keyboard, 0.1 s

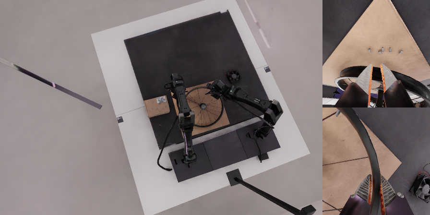R 385 1198 362, -14 92 38, 51 -26 82, 14. L 147 1236 321, 27 96 -9, 49 -5 87, 14. Camera 1303, 0 98 19, 100 0 0

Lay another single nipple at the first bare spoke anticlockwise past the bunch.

R> x4 L> a2 r5 s1 i1 e2 j1 z5
